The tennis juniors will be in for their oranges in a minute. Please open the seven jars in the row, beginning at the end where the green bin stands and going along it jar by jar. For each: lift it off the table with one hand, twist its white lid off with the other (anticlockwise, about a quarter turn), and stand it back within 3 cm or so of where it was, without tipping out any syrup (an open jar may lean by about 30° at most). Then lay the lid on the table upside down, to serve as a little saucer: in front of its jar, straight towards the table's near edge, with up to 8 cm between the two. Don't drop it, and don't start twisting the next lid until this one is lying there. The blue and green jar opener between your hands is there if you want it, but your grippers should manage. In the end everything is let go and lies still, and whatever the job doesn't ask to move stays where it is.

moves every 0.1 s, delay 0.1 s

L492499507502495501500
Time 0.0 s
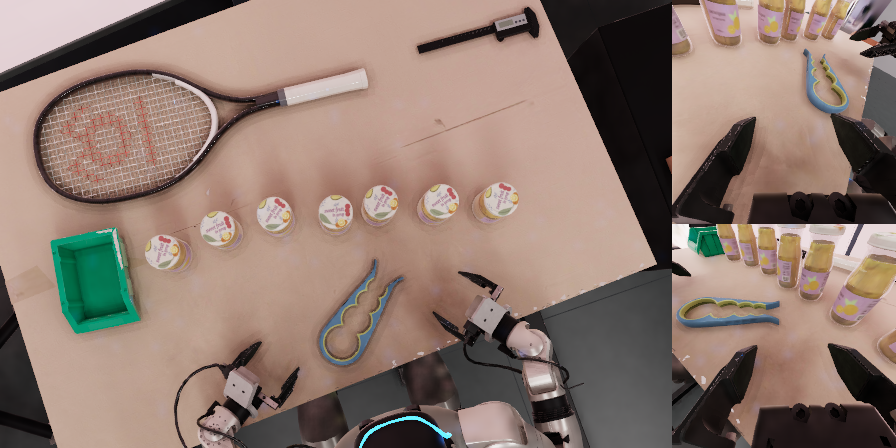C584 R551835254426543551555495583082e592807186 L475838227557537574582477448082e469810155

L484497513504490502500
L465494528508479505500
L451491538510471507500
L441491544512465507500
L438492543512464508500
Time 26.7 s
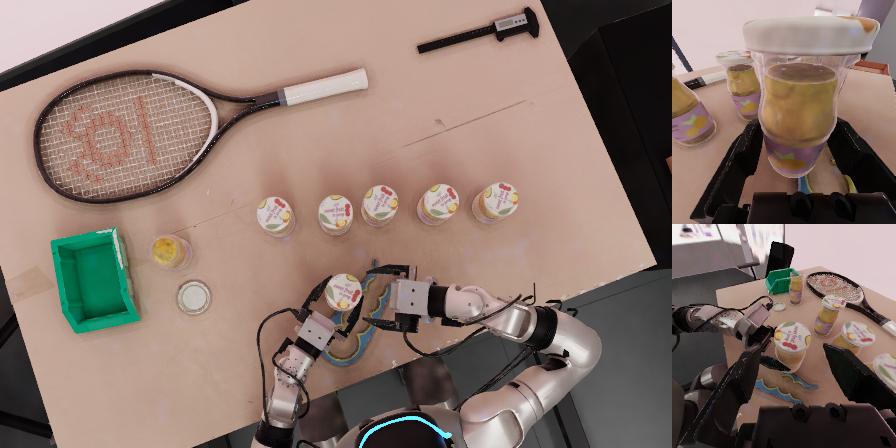C584 R513802253410543508510501599071e593789233 L506826257554512583584498445060e471821176

L501491501504500498490
L501491501503500498490
L501491501503500498490
L500493500
L500495501
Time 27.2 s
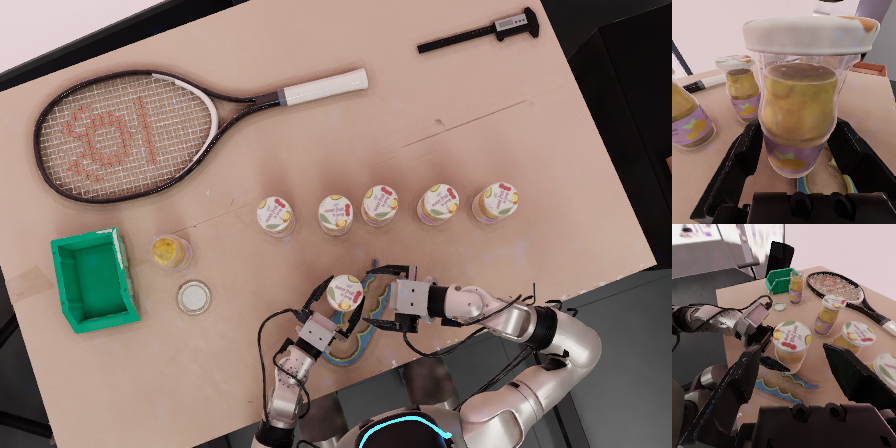C584 R513802253410543508510501600071e593789233 L507825257555510583583499445060e471821176

L499497501
hold
hold
hold
hold
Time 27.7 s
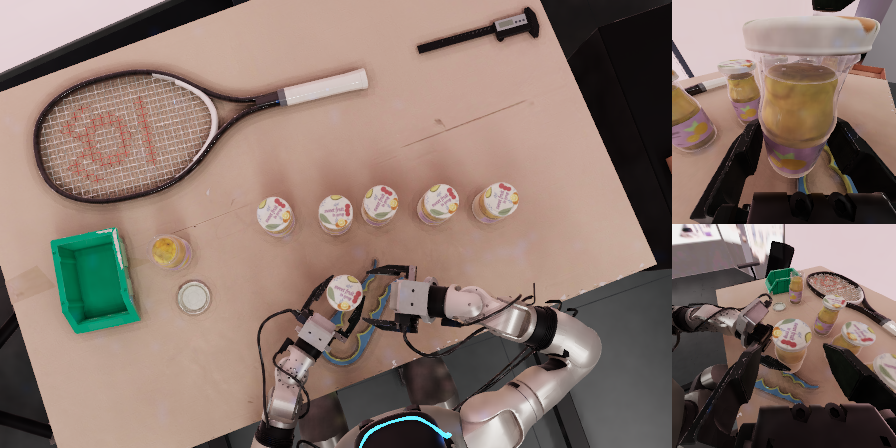C584 R513802253410543508510501600071e592790233 L506824257555509583584499445060e471821176

R497502501
R493504501
R484508503
R477512505
R477515506
R480516506
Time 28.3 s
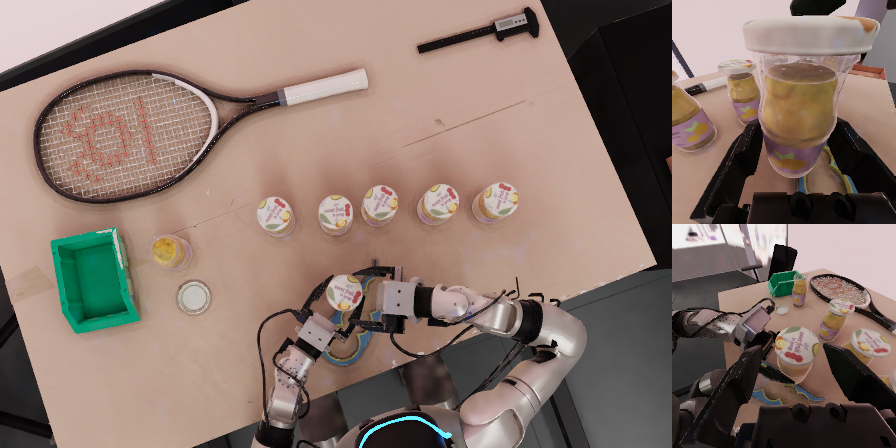C584 R505805253409542506508503600071e588793237 L506824257555509583584499445060e471821176

R486512505
R490509504
R496504503501501499473
R498501502501500500473
R499499500501499500484
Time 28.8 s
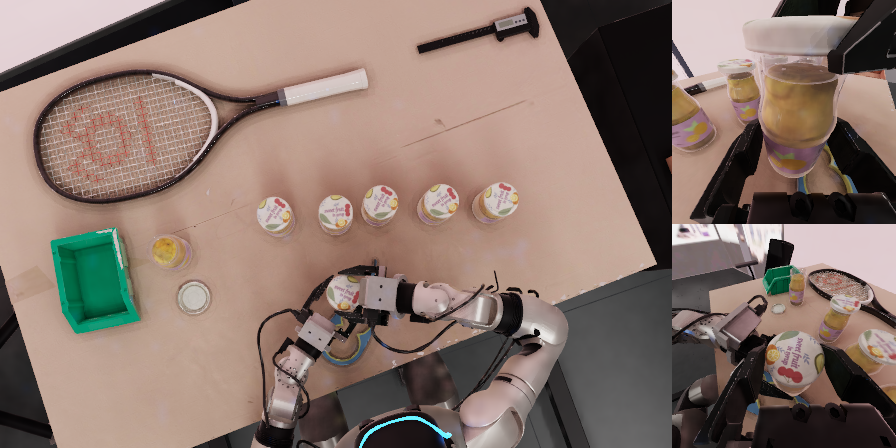C584 R502808254410544509511503599059e583796240 L506824257555509583584499445060e471821176

R499499499501499500487
R499499499501495500487 L501499499500504500490
R499499498501491500487 L501500499500508500490
R500499497500482500490 L502500498500518500490
R500499497500475501490 L503499497501526500490
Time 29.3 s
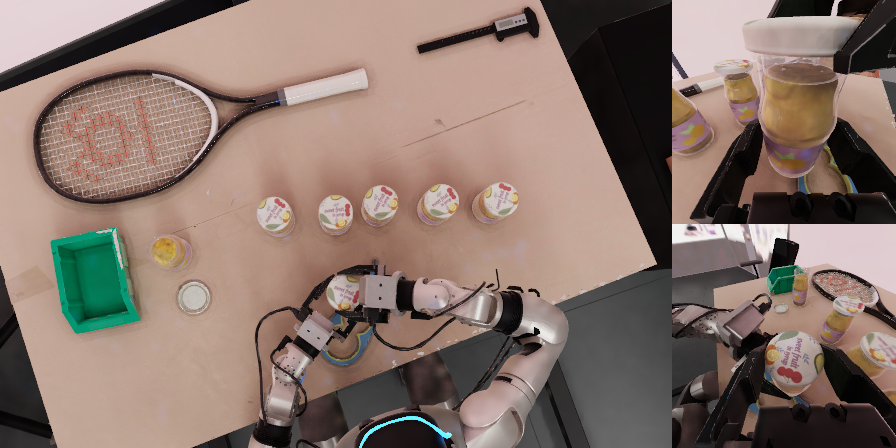C584 R502808254410544503504502600058e583795240 L507824257560509580580499440060e469820178

R500499496500468501490 L503499496500532499490
R501500497501466501490 L503500494500535499490
R500500496501466501490 L502500493499535499490
R501501496501467500490 L503501492499534498490
R501500497501474500490 L502501493498528498490
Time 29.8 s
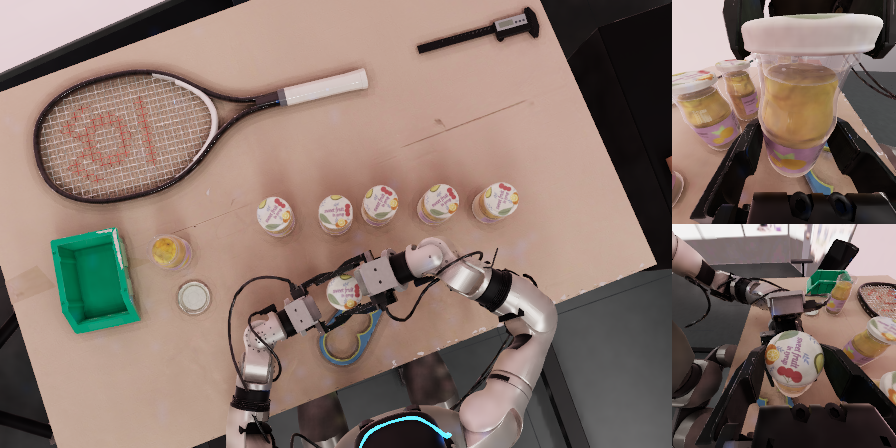C584 R502808253418542461458503591058e577793245 L508824256590509543543500410060e464816191

R502499498501480500490 L501501495498521498490
R502494500501489500490 L499502497498512499490
R500489501501494500490 L497501499498505499490
R500487502 L497501500
R499487503 L497501500
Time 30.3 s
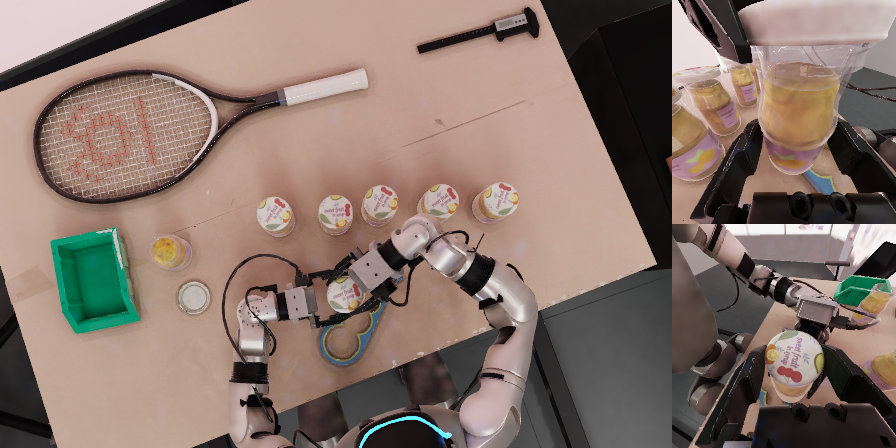C584 R502806251430543443438503578058e570791248 L509823254598507519519500402060e465814200

R499491502 L497500502
R499492501 L497499502
R499493501 L497499502
R499493501 L498499502
R499493501
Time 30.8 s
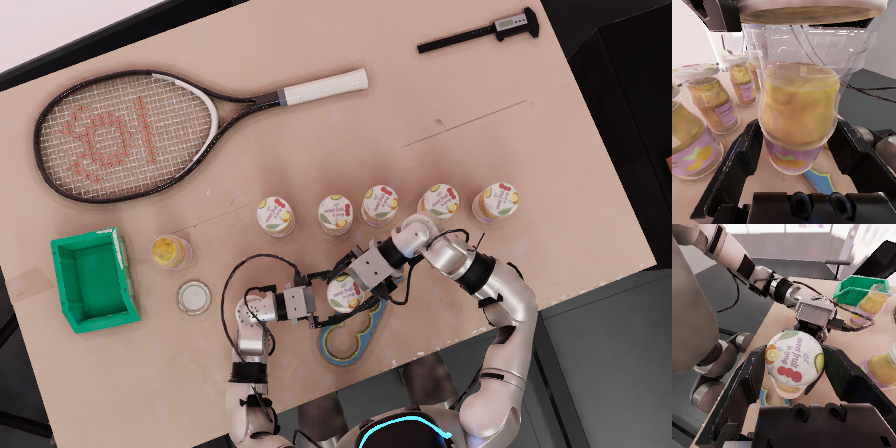C584 R502806252430543443438504578058e570790249 L509824254598507519519498402060e465814200

R499493501
R499495500
R499497500
hold
hold
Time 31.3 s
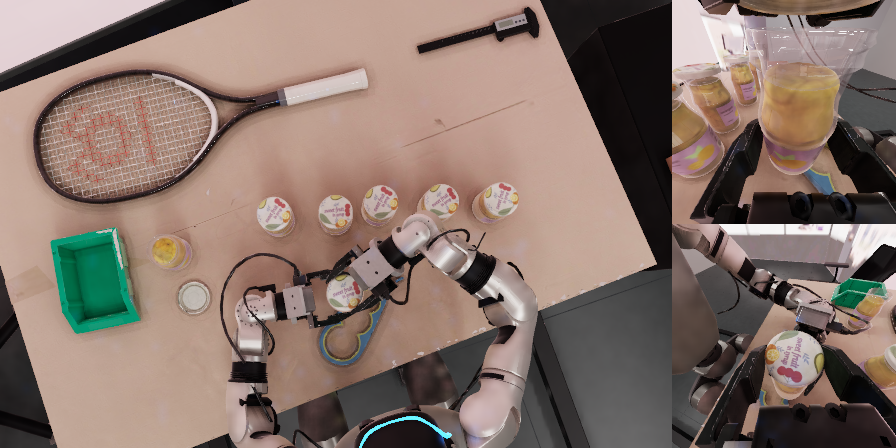C584 R502804252430543443438502578058e569790249 L509823254598507519519498402060e464814200

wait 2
R498491500497501500490 L492501504500493500490
R497482500494503501490 L484501508500486500490
R490470502481510502490 L470501514499475501490
R484464503469516503490 L462499518499468501490
R480462507457517505490 L454498522500461501490
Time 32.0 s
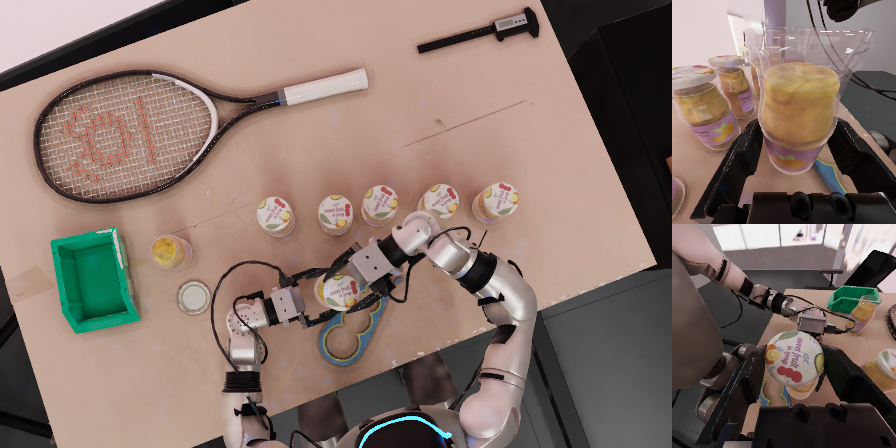C584 R499795253423530444446515583058e568789249 L499825259590510543544496410060e463814194

R480465510452515507490 L451497524501459501490
R483467512450512510490 L448497525500458501490
R487469512450510512490 L445497525500457502490
R491472511454508512490 L445497524500457502490
R492472510458507512490 L444497523500457503490
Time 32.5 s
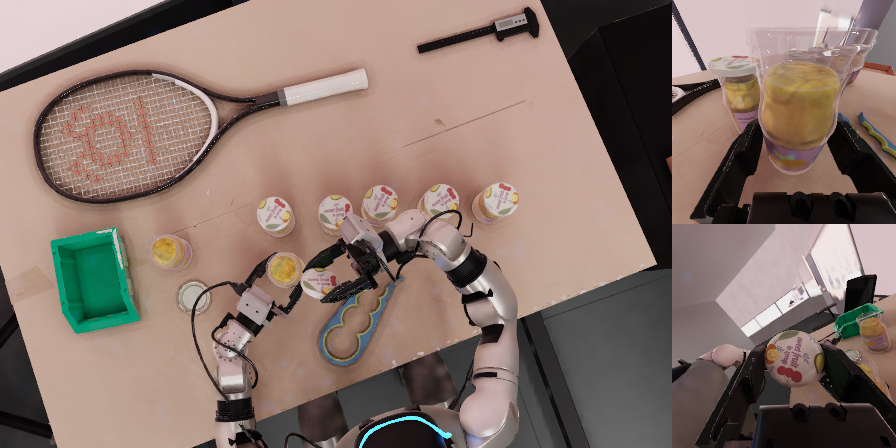C584 R491782257412485454455559567058e563794249 L479826268551512585586495449060e462816186

R494480506469505509490 L445498523500457503490
R497486504479504506490 L445499522499456504490
R499492500489502503490 L452503524499461504490
R499495498494500502490 L456506525499465504490
R499499498497499501490e491507496 L466516521499476504490
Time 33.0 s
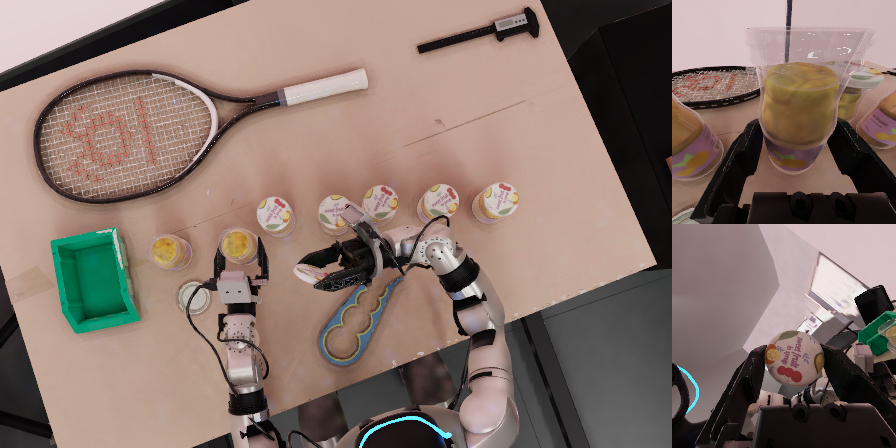C584 R489775260412461472452575545058e560802246 L455827281486516598599495515060e468819191

R498502497e490507496 L476522517499485505490
R498504498 L488520511500493505490
R499506500 L496514507501498505490
R498504498 L500504503502500504520
R498503498 L502502501500501504520
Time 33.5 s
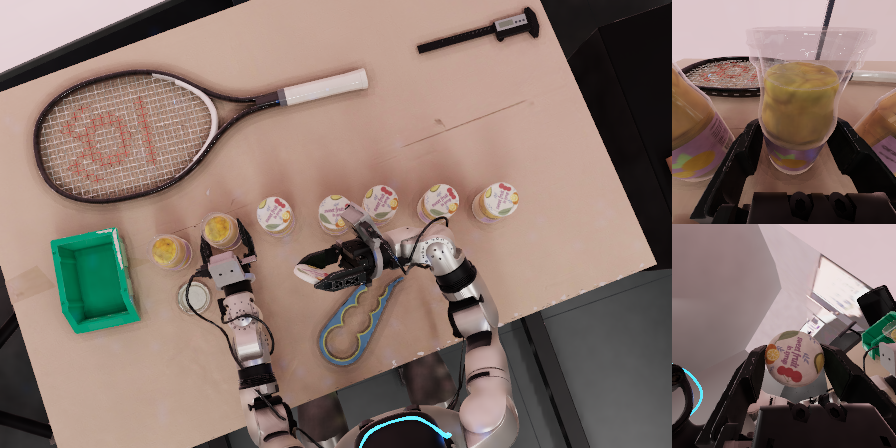C584 R489774259413459472451575544058e558803245 L448834286471515595595497530064e472819199

R499502498 L504503500499501503515
Re494503498 L504505499498501503500
Re494503498 L504505499498502503500
L504504499498502503500
L503504499498501502500
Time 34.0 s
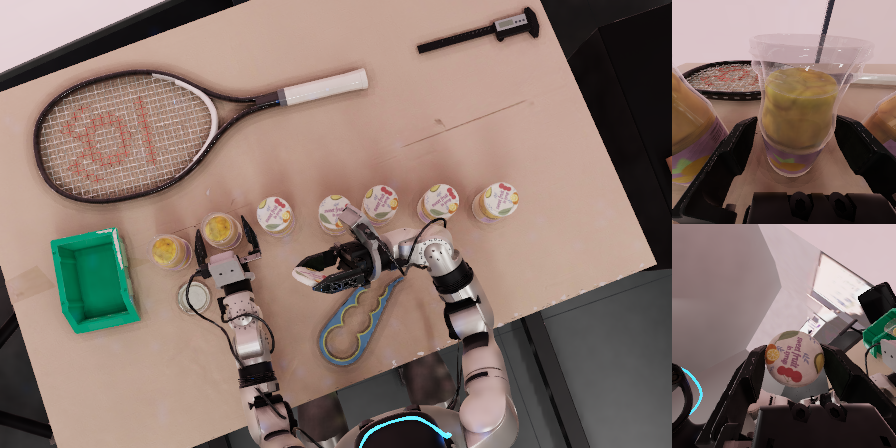C584 R489775259413460471451575543058e557804244 L448833286471514595596498529079e472819200

L502504499
L501503499
L501502499
hold
hold
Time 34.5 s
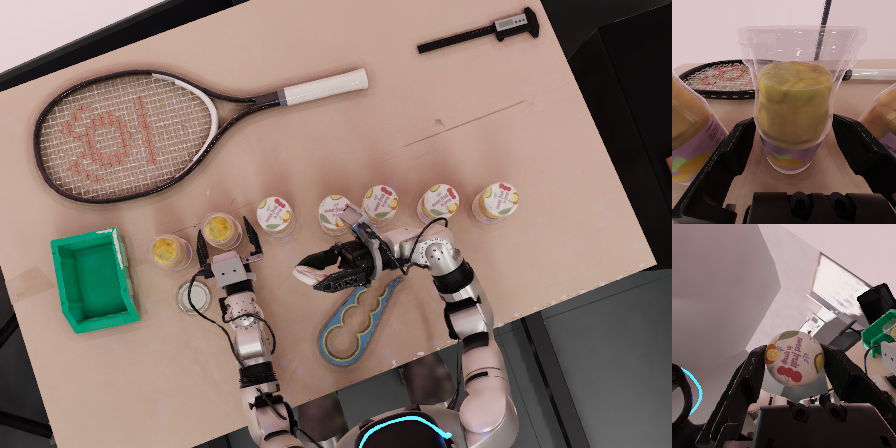C584 R489775259413460472451575544058e557804244 L449835286472515595596500528079e472819199

hold
hold
L502497495
L503494490
L508483477501501500500
L510474466503502501500
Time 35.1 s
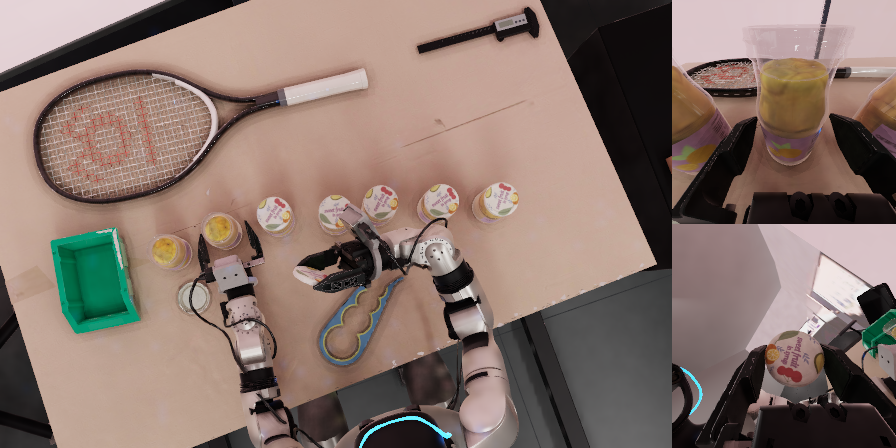C584 R489775259413460472451575544058e557804244 L450834282472516595596500529079e472820193

R499500500 L516459459510507505500
R499500500499499500490 L516449457516510509500
R496499499495496502490 L522444457520517514500
R493499499491494504490e485501498 L527440459523523518500
R487497497485489506490e477500498 L532438465524526521492
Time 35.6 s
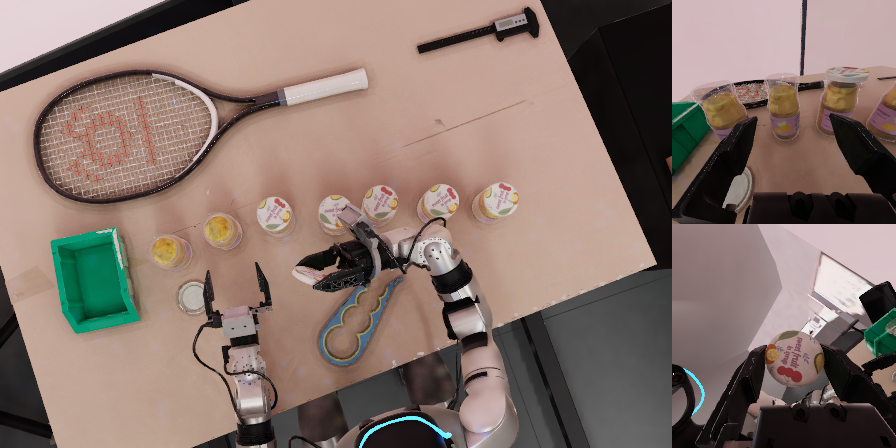C584 R488775258415456471448576538058e554804244 L458817262490496599599511511079e469819175

R485497497481487508490 L533436471525525522492
R485497499479486508490 L533432477528523522495
R484498498478486508490 L530434479529521522500
R484500497481486507490 L524443483525517519500
R486501497483488506490 L520452485521514517500
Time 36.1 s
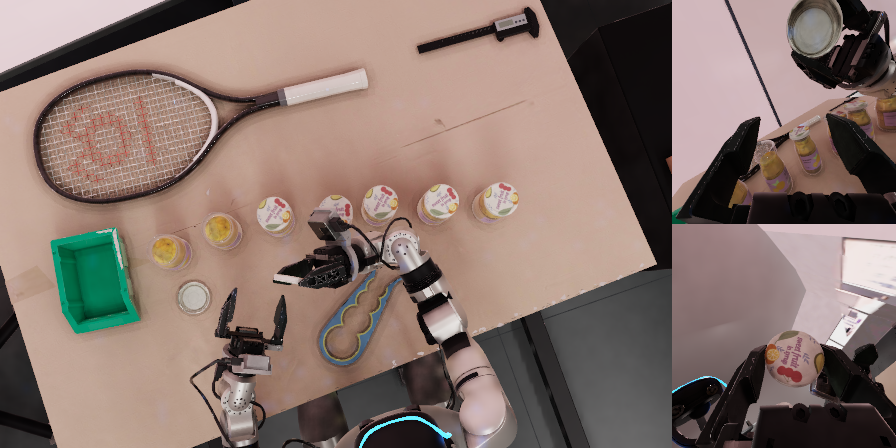C584 R481773257429436471432574502058e544803243 L473789253532461586589543487071e464815169

R490503498488492503490 L513467489515509511500
R493502498492494502490 L508475491511507508500
R496500497497496501490 L502487495506503504500
R497500497 L497494497
R498501497 L495499499
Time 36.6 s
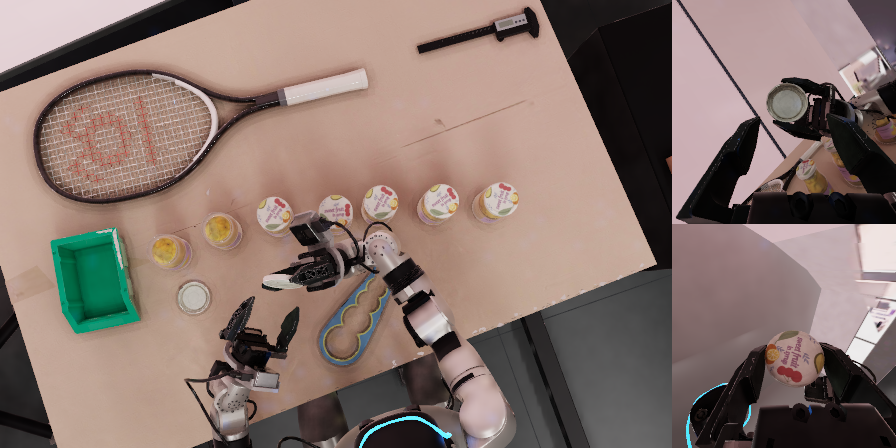C584 R479773257434429475430570488058e540800243 L479779250546454575581556485071e461814173

R498500497 L495499500
R498499497 L494500500
R498499498 L494500500
L495500500
L497501500
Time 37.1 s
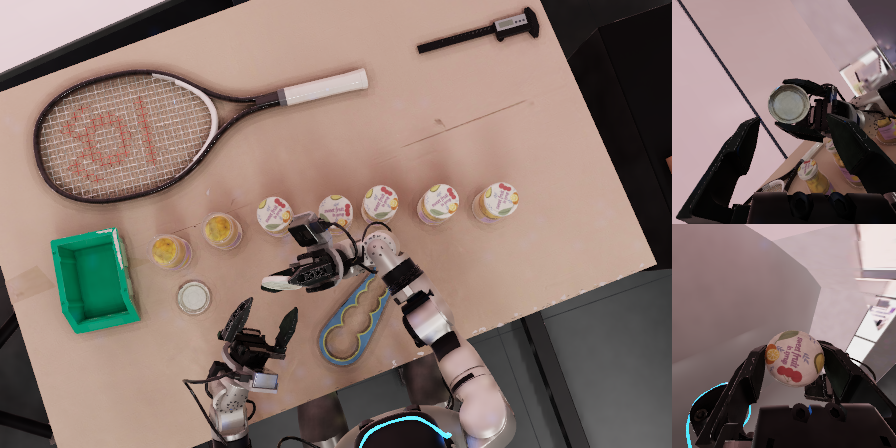C584 R478773256434430473430570488058e539799244 L478779250546453576581556486071e461814173

hold
hold
hold
hold
L503496506
L506493511
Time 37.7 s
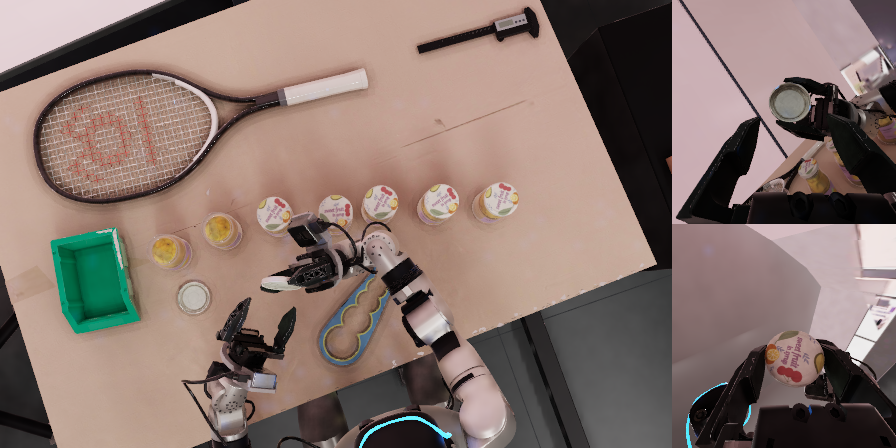C584 R478773256434430473430570488058e539799244 L477779250545453576582556486071e461814174

L512488520
L517486524
L515489522
L511494516
L506499508499500500472
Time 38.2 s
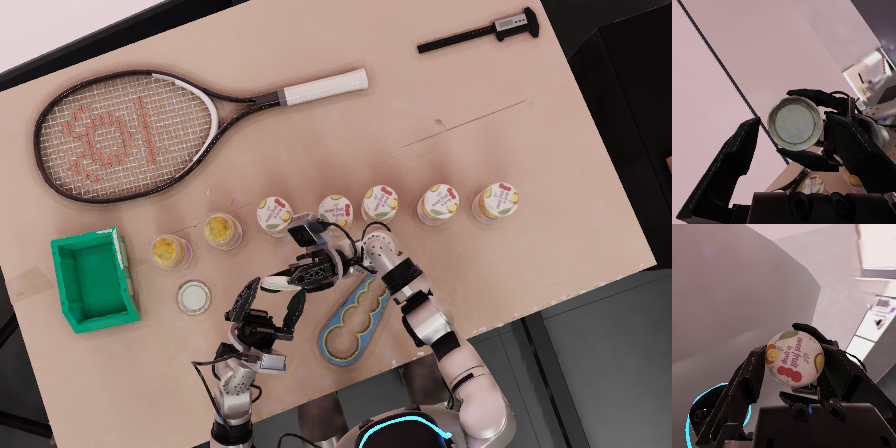C584 R478773256434430473430570488058e539799244 L482773258545453576582556486071e460813182

L504500503499500500472
L502500501500500500484
L502499501500500500485
R500500500500500500514 L503499500500500500485
R500500500500500500514 L502499500500500500485
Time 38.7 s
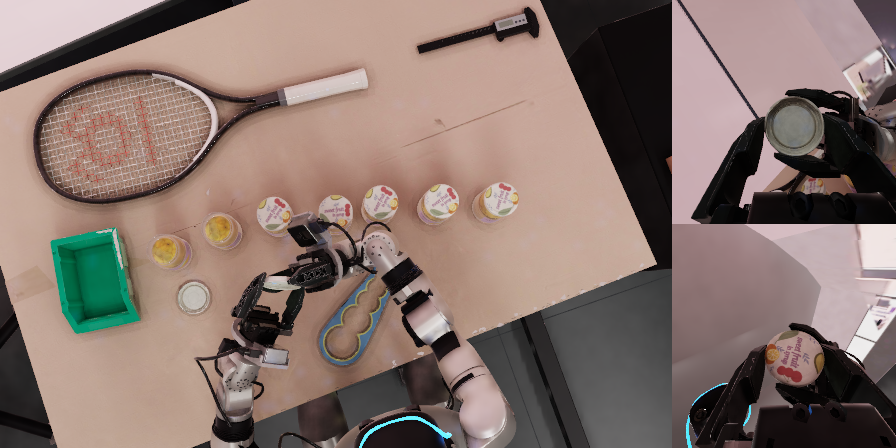C584 R478773256434430474430570488059e539799244 L482773259545453576582555486059e459813183

R500500500500500500510 L502499500
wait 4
R502502500 L500500498
R504504501 L500500496
R515513505502501499500 L497506491495498498490
R524523509504502498500 L493511488491495497490
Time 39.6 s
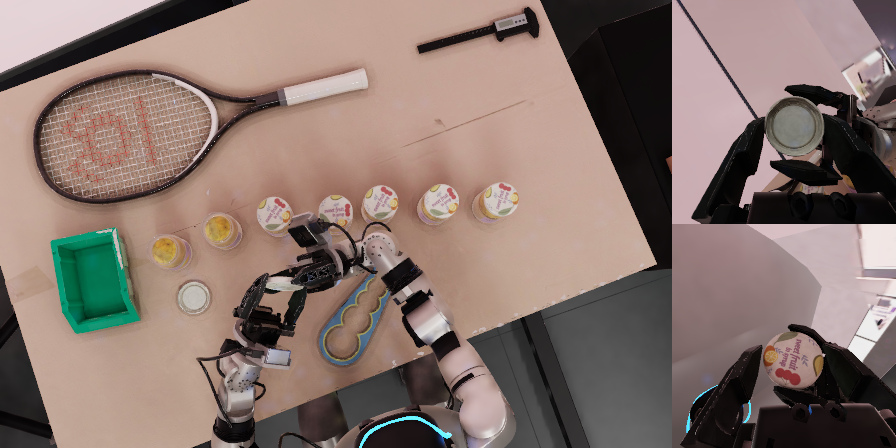C584 R479774256434430473430570488070e541799244 L483774258545454577582555485059e460813182

R535527509516506494500 L485529493478490492490
R541525507527509490500 L478543499469485488490
R545522505539513487500 L475556505462482485490
R540520499544513485500 L474561507460481485490
R540520499546514485500 L473565509460481485490
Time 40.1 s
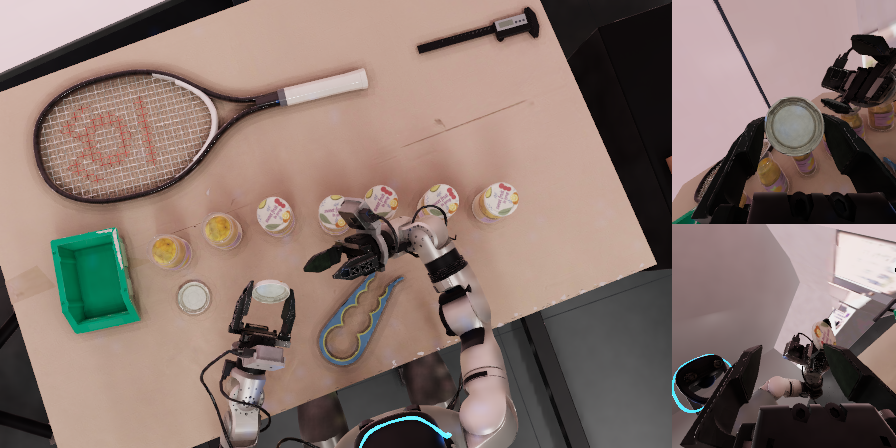C584 R498785261419456461444577530070e559800246 L474793258521488597593532484059e459812173

R543518501547514486500 L472571510459481484490
R546516504548514487500 L472573510460481484490
R549514504548512487500 L472577509458481485490
R550511506549512488500 L474580506458481486490
R551510508548513488500 L477578504459482487490
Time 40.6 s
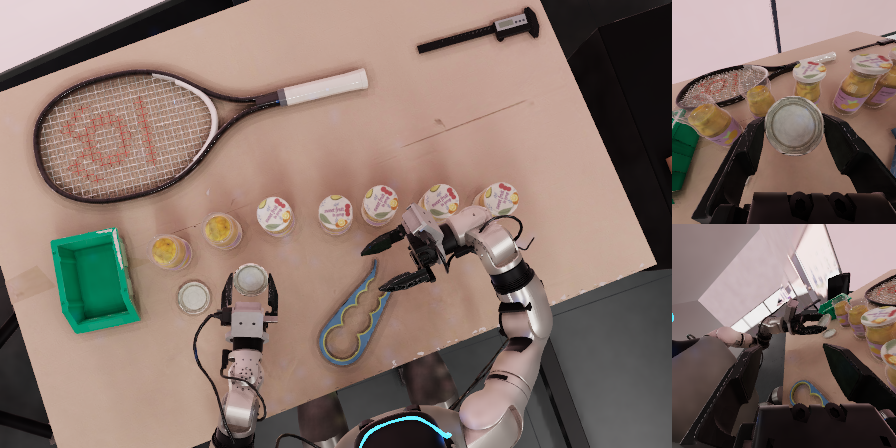C584 R519794263407507464471546584070e581796241 L463820264496541591600506502059e459812182

R541505508541510491500 L484575498468487490490
R533502508533508493500 L489567496478492494490
R523499507524506496500 L493549496489496498490
R520499507519506497500e516488484 L496533499496498500490
R513496506512505498500e511488490 L498517499499499501521
